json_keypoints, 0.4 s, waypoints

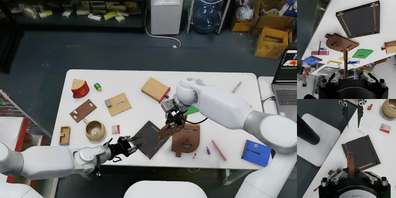R 470 -69 241, -13 22 -97, 86 51 0, 12. L 413 49 217, 47 -73 -50, 84 54 0, 29. Camera 48 -13 1338, 46 3 -89, 3 -100 -2
{"right": {"points": [485.7, -95.1, 357.4, 456.3, -76.6, 241.4, 483.9, -60.4, 241.4]}, "left": {"points": [357.2, 136.6, 277.5, 434.1, 62.5, 217.5, 392.4, 35.8, 217.4]}}

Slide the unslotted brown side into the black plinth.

{"right": {"points": [478.8, -65.6, 365.1, 454.0, -45.1, 249.1, 471.0, -34.5, 249.0]}, "left": {"points": [357.4, 136.7, 277.6, 434.3, 62.7, 217.5, 392.6, 36.0, 217.4]}}
